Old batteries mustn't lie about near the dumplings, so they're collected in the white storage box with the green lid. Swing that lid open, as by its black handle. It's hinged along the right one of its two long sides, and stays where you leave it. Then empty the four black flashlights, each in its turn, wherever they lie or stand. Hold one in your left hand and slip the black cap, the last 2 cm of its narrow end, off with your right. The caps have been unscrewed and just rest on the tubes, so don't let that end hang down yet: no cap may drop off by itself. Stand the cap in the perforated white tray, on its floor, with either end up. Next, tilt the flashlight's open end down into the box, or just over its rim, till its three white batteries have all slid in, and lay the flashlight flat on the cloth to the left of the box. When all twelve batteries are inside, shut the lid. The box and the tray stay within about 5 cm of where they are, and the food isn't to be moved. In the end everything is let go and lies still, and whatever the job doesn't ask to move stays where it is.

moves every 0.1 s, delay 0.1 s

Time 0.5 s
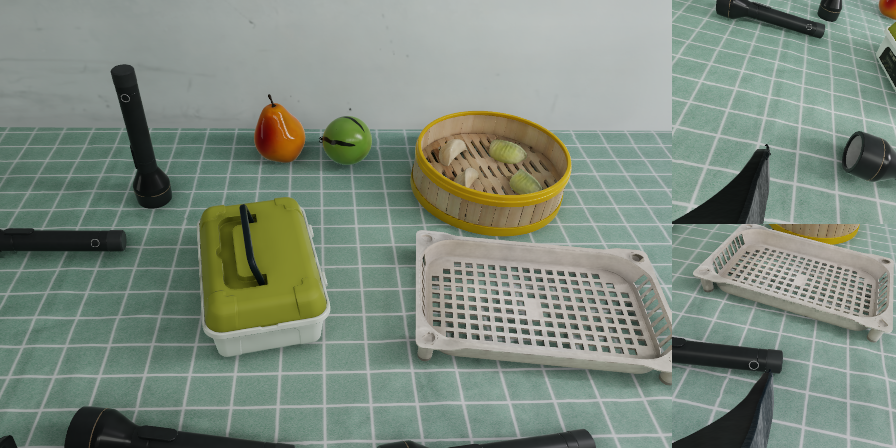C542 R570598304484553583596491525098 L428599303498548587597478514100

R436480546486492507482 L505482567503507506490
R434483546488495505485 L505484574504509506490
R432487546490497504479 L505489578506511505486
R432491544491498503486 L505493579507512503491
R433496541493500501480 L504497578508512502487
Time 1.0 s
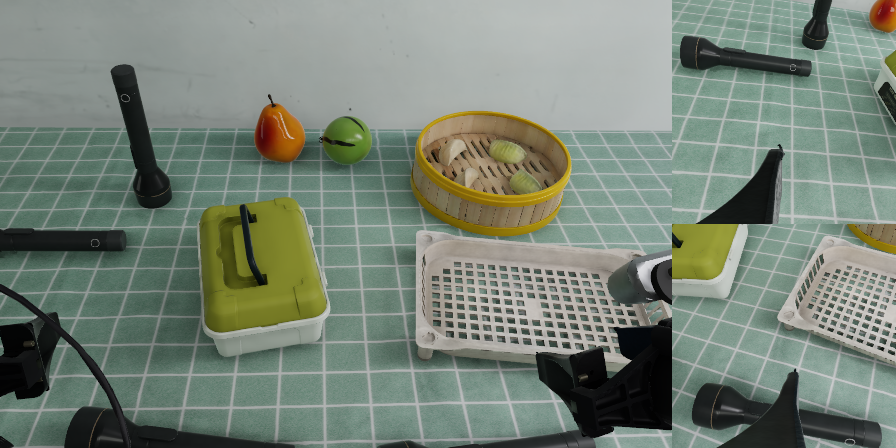C542 R543591322470567568593506536069 L429596330504548587599486504084

R433499540494501500486 L502498577509512502490
R432499539496503501481 L501500577510512501486
R432501539498504501487 L501502577511513501490
R432502538500505500493 L501504576512514501493
R433503538502507500500 L501504575513514500500
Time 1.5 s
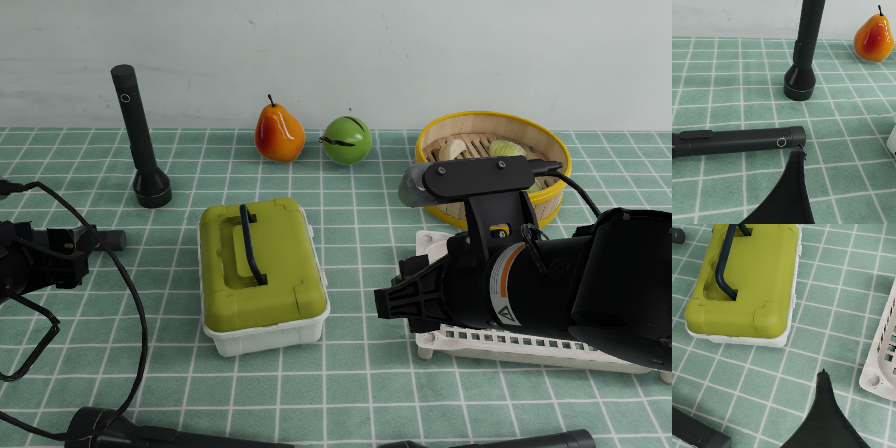C542 R513591338469571563593510534041 L429598363517540590599490486063

R433504537504508501500 L501505574514514500500
R433504536505508502500 L501505573515513500500
R442506531506507502500 L502505562513511501500
R451507527506507501500 L502505552511510501500
R468508523505506500500 L504503538508507500500
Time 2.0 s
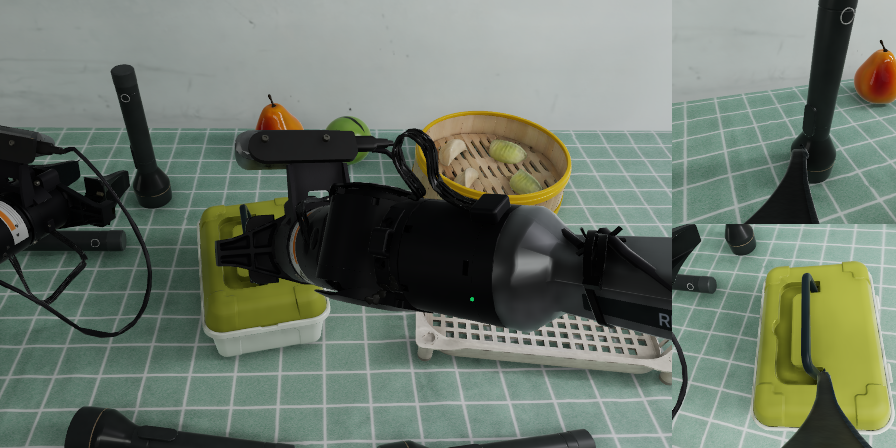C542 R484594352473567569596512527040 L429603392532525591595496468062

R480508520504504500500 L505502529506505499500
R492505514503502500500 L505500516504503499500
R498501508 L504498507
R501498505 L503496502
R501496504 L503496501
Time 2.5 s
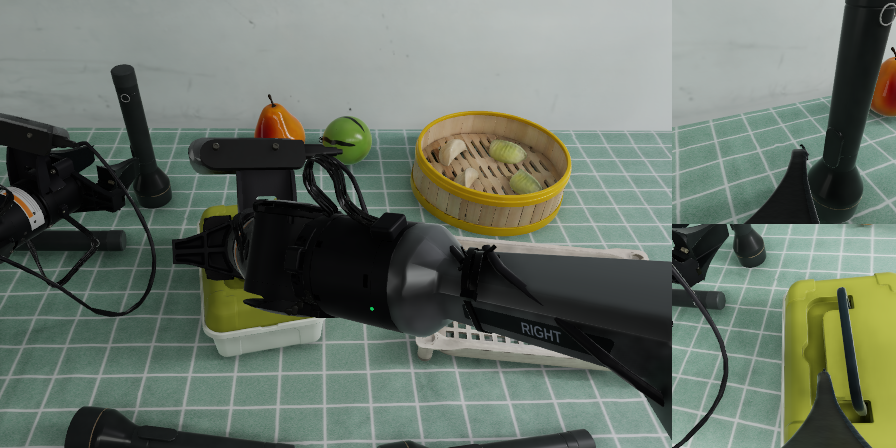C542 R477598356475565572596511524040 L429606401536520591593498464062

R500497504 L503496501
R500497504 L503496501
R501497503 L503497501
R501499502 L502498500
hold
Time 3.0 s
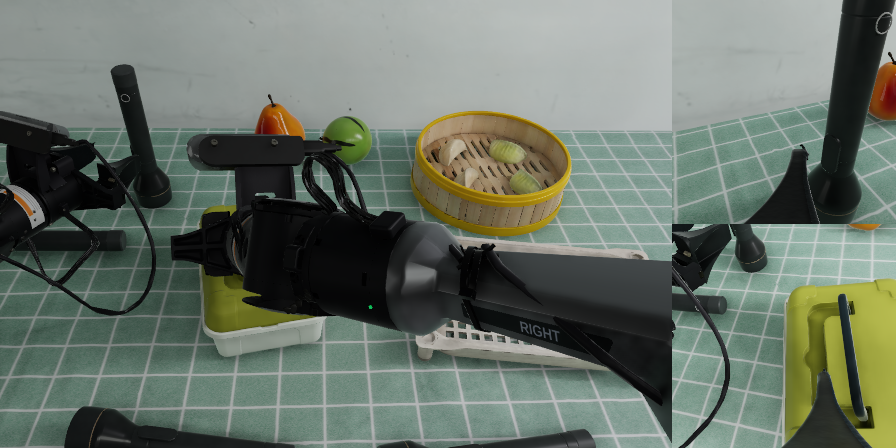C542 R477597357475564572596511524040 L429605402537519591593498463062

hold
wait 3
R500508509500501499500 L506502511
R498515516500502498500 L511503523
R497520521 L514504530499500500494
R496521521 L512506532499499500494
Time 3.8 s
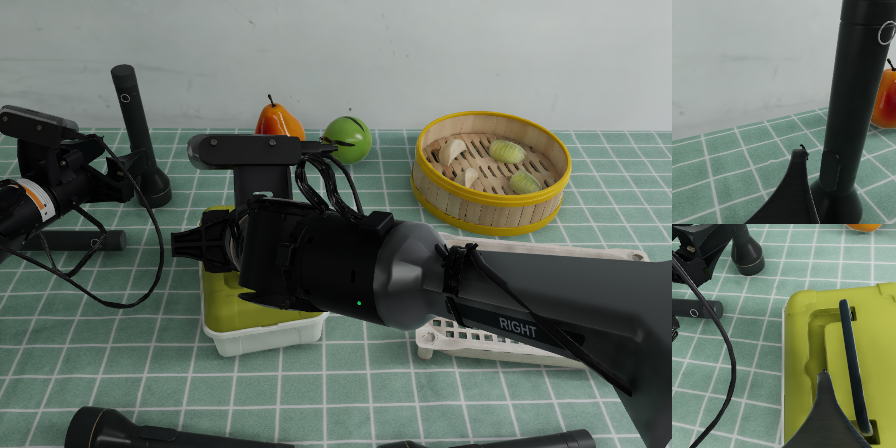C542 R476600360476564573597511523040 L432604406538517591592498462060

R495516518500499498485 L508507526498499500485
R496512514500499499485 L505506521498498501487
R497506507499499499467 L501505512498498501460
R497503502499499500473 L499504506499498501460
R497501499499499501488 L497503502499499501469
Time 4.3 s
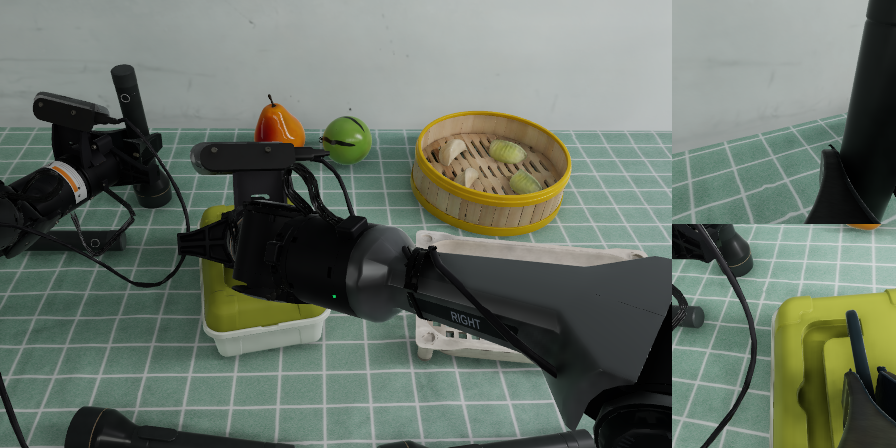C542 R475605367478564573597508522010 L436606415538517591592498462026

R499501498499500501493 L497503501499499501479
R499501498499500501493 L497503501499499501479
R499502498499500501493 L497503501499499501479
R501498499498499507493 L498495500
R503494499496499513493 L499487499499500502490
R508488500494499521493 L507480492501502508490
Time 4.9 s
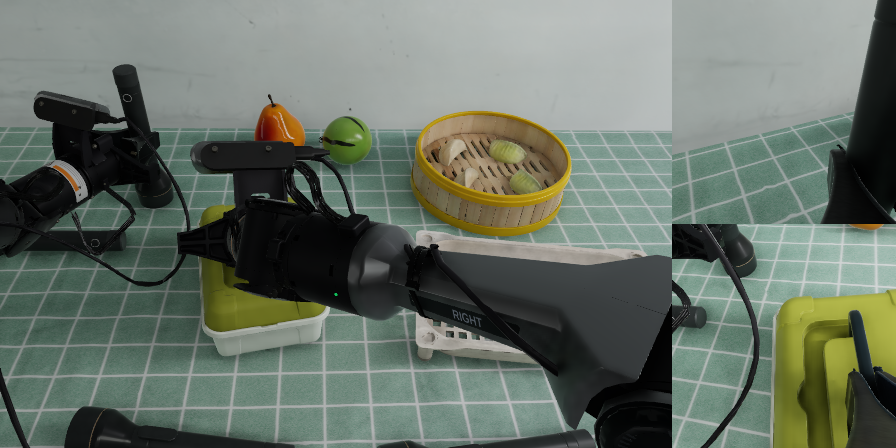C542 R475605367476564573597511523008 L436606415538518591592498462022

R511483501493500527492 L514473485503505514490
R515481502493500532493 L524466476507509520490
R516480503492500534493 L532459470510512525490
R518481503492500534493 L536456467513514527490
R519482503493500533493 L536456465514514528490
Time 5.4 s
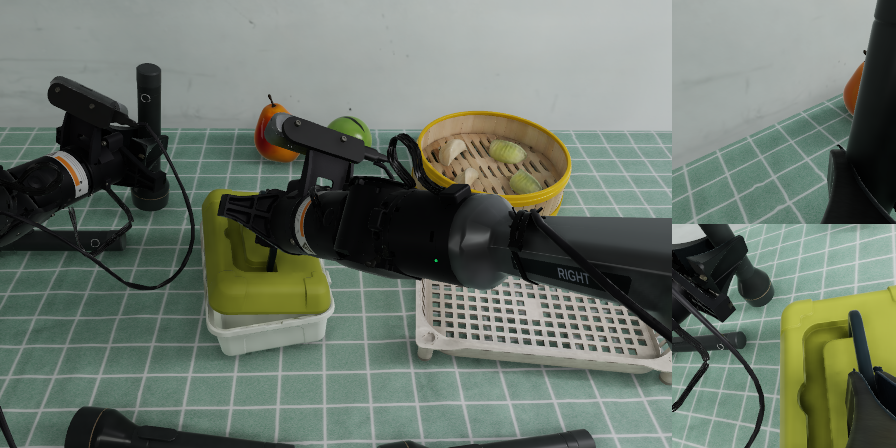C542 R480600368452558566586548520008 L442601407541526587587519454022

R520484503494500533492 L535459464514514527490
R521486503494501534492 L534461463514514527490
R522488504494501534493 L533462463514514527490
R523490504493501534492 L533463462515513527490
R523493504493500534493 L529466465514512524490
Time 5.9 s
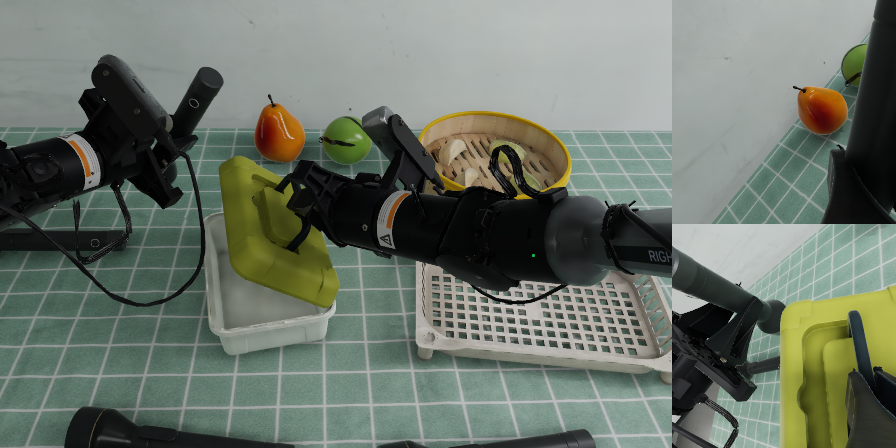C542 R489596370431537563556581514008 L456590393548531582561555443022

R523495503493500534492 L526469468513511522490
R521498503493500532493 L520474474511509517490
R520500503493500531492 L517477478510507514490
R516501502494500526493 L513479482509506510490
R513502501495500521492 L511481485508505508490
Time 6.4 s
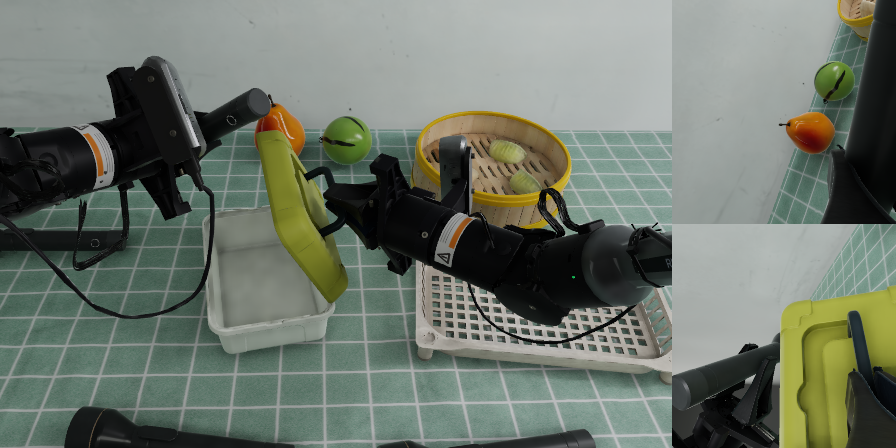C542 R498596373421511561517598505008 L466583382551534579535576445022

R511507500498500508514 L506483490506503505490
R510513500500500497500 L504486494504501503490
R515520501503500484500 L502487496503501501490
R519526502505499475493 L501487497503501500490
R526521495503501477492 L501487497503501499490
